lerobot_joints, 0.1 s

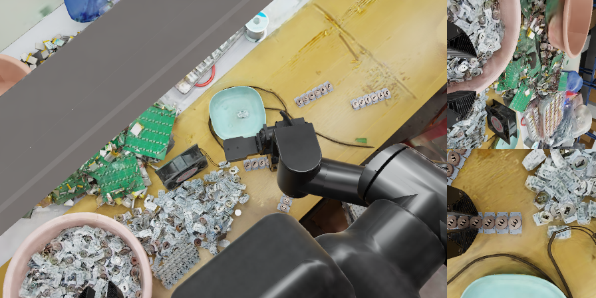R joints 16 -28 25 -115 61 65 74, 222 -271 14, 0 0 -100, 84 -55 0, 16. L joints 59 33 15 -133 34 15 -22, 252 215 184, 66 -55 -51, -47 -83 29, 44. Camera 119 -2 1168, 18 -17 -97, -68 -73 0
{"right_j1.pos": 16.0, "right_j2.pos": -27.5, "right_j3.pos": 24.5, "right_j4.pos": -114.8, "right_j5.pos": 61.1, "right_j6.pos": 64.7, "right_j7.pos": 74.1, "right_grip.pos": 15, "left_j1.pos": 59.0, "left_j2.pos": 33.3, "left_j3.pos": 15.0, "left_j4.pos": -132.6, "left_j5.pos": 34.2, "left_j6.pos": 15.3, "left_j7.pos": -21.6, "left_grip.pos": 42}

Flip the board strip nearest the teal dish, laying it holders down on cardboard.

{"right_j1.pos": 16.0, "right_j2.pos": -27.9, "right_j3.pos": 24.6, "right_j4.pos": -115.1, "right_j5.pos": 61.2, "right_j6.pos": 64.4, "right_j7.pos": 74.4, "right_grip.pos": 8, "left_j1.pos": 59.0, "left_j2.pos": 33.3, "left_j3.pos": 15.0, "left_j4.pos": -132.6, "left_j5.pos": 34.2, "left_j6.pos": 15.3, "left_j7.pos": -21.6, "left_grip.pos": 41}
